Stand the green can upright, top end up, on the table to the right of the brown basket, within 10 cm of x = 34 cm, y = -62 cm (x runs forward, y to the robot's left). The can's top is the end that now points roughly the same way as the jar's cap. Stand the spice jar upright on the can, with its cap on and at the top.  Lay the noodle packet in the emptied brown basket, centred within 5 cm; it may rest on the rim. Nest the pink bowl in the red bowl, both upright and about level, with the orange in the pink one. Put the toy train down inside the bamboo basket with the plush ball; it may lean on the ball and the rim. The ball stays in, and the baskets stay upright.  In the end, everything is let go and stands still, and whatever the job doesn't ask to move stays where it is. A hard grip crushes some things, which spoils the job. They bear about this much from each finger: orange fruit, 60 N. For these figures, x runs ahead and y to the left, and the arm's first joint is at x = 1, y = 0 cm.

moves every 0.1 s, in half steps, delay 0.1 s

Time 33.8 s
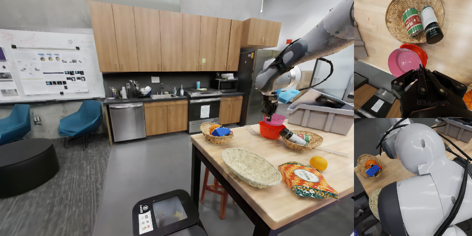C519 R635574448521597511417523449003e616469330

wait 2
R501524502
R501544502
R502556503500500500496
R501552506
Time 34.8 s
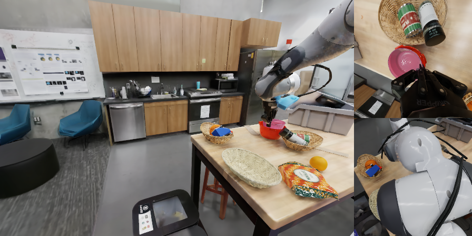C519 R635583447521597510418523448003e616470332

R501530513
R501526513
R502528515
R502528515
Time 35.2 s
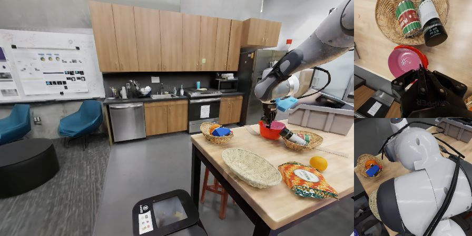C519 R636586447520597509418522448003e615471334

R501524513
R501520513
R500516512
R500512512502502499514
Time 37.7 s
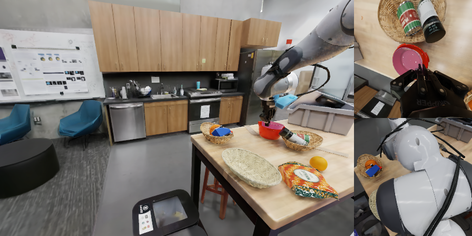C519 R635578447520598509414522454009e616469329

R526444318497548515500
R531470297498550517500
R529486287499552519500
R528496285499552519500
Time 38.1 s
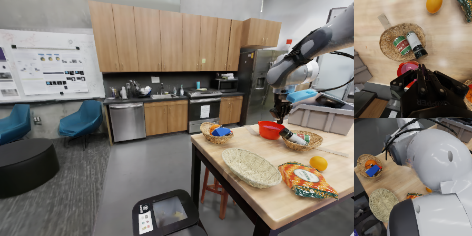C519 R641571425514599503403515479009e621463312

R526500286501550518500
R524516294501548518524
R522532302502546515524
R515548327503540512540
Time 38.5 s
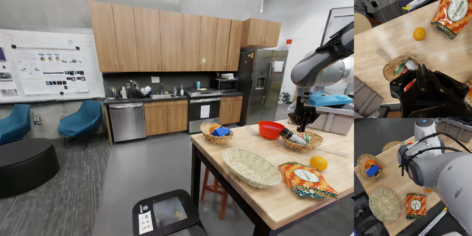C519 R647573398506600499400506506021e625460291

R509560352503534512540
R501552393505524509540
R496544426506516506539
R493526456505508501530
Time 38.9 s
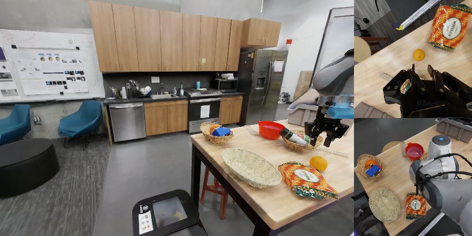C519 R649580381500600498402500521057e626461279

R491514473504504500521
R493508483506500499512
R495506487
R496506486
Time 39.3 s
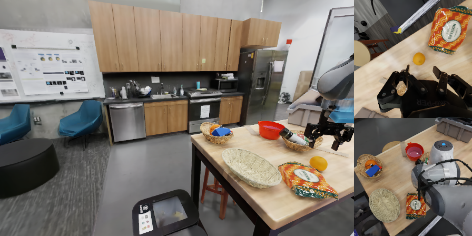C519 R649581379499600498403500523078e626462276

R496506486
R496504486
R497502490
R500500496
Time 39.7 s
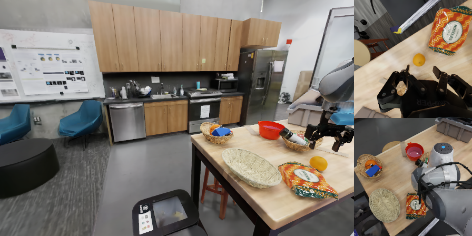C519 R648582378500600500403500523078e626462274

hold
hold
hold
hold
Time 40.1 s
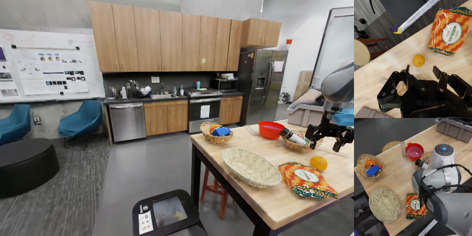C519 R648582377500600501403500523078e626463272

hold
hold
hold
hold
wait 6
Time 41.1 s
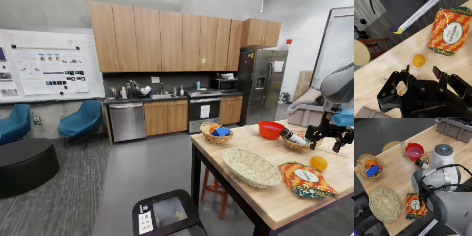C519 R649582377500600501403500523078e626462273

hold
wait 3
R499526498
R499546498
R499562498
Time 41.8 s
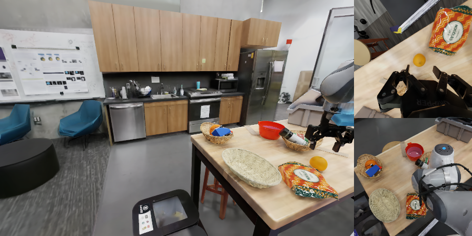C519 R649583378500600501403500523078e626462275

R498558497
R495554496
R494544497
R494538497
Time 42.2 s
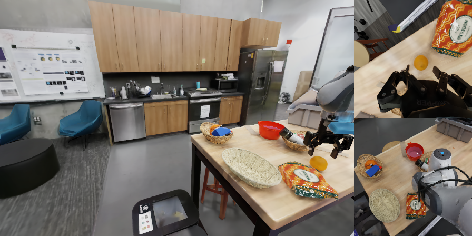C519 R650591378501600500403501524078e626461281

R492532498
R491528496
R489522497
R487522498
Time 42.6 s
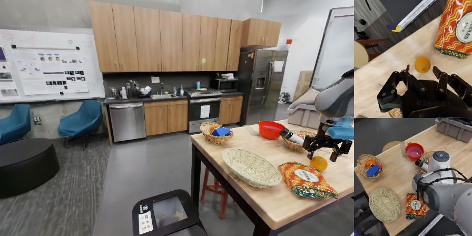C519 R650595378501600500403501524078e626460285

R487522498
R487522498
R489516497
R486512496
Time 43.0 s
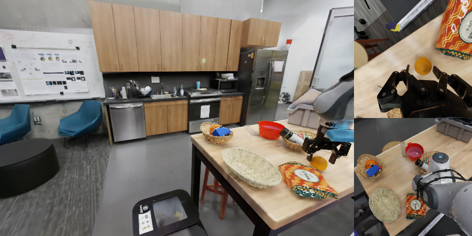C519 R650597378502600499403502524078e626460288

R486506496502498503460
R486504496502498503460
R487504498502498503460
R486504496502498503460
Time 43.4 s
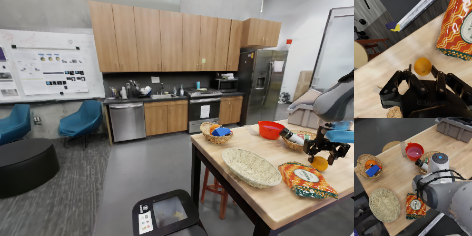C519 R650598378502600499403502523056e627460288

R489504497502498503460
R488504495500500504460
R488504495500500504460
R488504495500500504460
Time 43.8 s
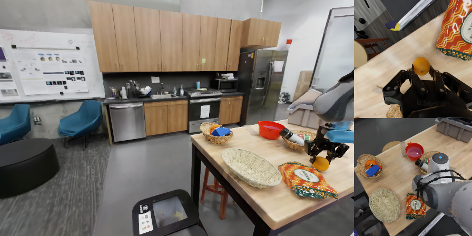C519 R650598378501600500403501523050e627460288

R488504495
R488504495
R488504495
R488504495
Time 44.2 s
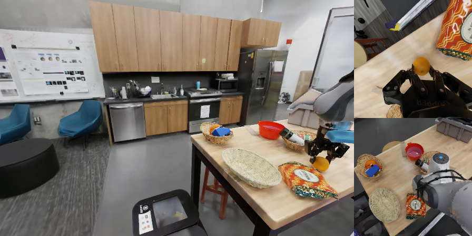C519 R650598378501600500403501523050e627460287

R488504495
R488504495
R488504495
R488504495
R488504495
R488504495
R488504495
R488504495
R488486495
R488470495
R487424498
R490380499
R493352527
R496340553
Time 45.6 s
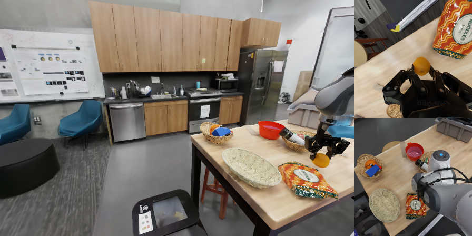C519 R649588379500600500402500521050e627461282

R496356588
R493376615
R492408638495504499490
R493432656491504496490
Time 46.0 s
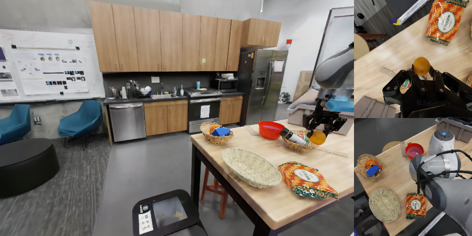C519 R648568393498600505402497521050e627461281

R496462669488504495490
R497482678488506495490
R499500681489504497490
R499508681489504497490
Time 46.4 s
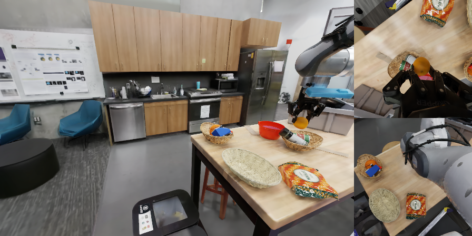C519 R646564413499600505402498522050e625461298

R499524678489502497490
R497536675490500499490
R497546654490500499490
R496550636491498501490
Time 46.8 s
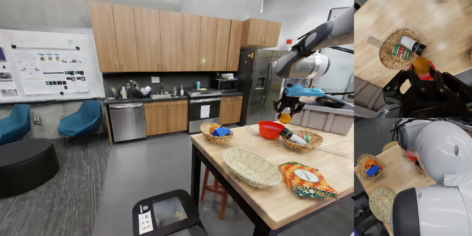C519 R646569440500600504403499523050e620467325

R497540603491498501490
R500526576494500501490
R501506546494500501490
R501492525495500503490
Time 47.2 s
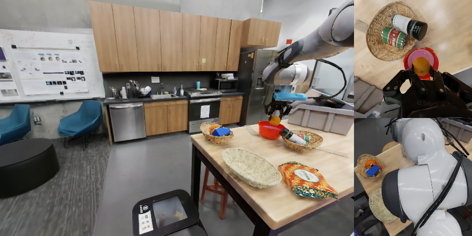C519 R646577453502600502403502523050e618474339

R498484513496500505490
R497482506496500505490
R495484503496500505490
R495486503496500505490
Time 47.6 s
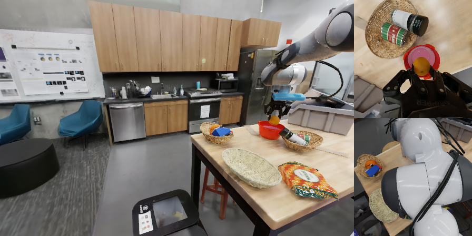C519 R646576454502600502403502523050e618476341

R495490503
R498494504
hold
hold
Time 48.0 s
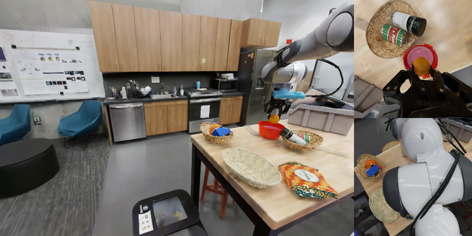C519 R645574454500600500403500523050e618476341

hold
hold
hold
hold
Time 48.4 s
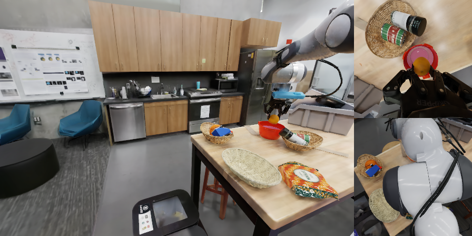C519 R645575455500600500403500523050e618477342

hold
R499526498
R499552498
R499554498
R500564500
R500560500
R500556500
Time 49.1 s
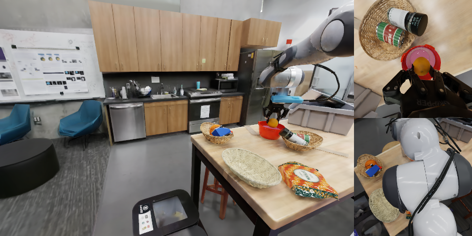C519 R645583454500600498403500523050e618479345

R500544500
R500536500
R500530500
R500526500
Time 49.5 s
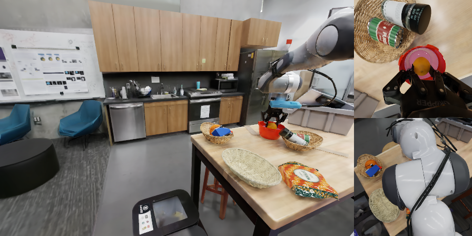C519 R645589454500600498403500523050e618480347

R502526499
R502526499
R502526499
R499526498
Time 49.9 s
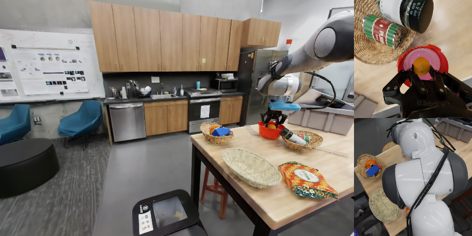C519 R645592454500600498403500523050e618481348

R499518498
R499512498
R502508499504500500514
R502506499504500500512
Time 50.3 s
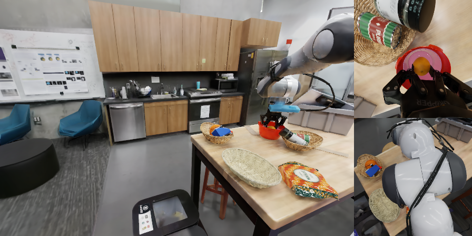C519 R645594454500600498403500523050e618482348

R502506499504500500512
R501504497504500500507
R500504496
R499500494
